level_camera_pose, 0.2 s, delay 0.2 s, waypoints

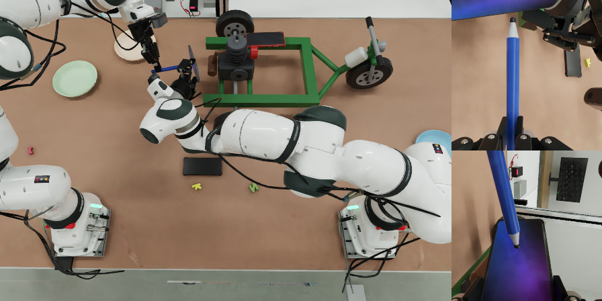R -117 811 668, 32 24 92, -5 -96 27, 77. L -262 832 690, 28 80 -53, -4 -54 -84, 12. Camera 1026, 0 92 38, 100 0 0
R471703417532524592495404527077 L434708422528580447496446416012

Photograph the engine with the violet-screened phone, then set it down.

R471705418531518593492403522060 L434709424528581448496447416000
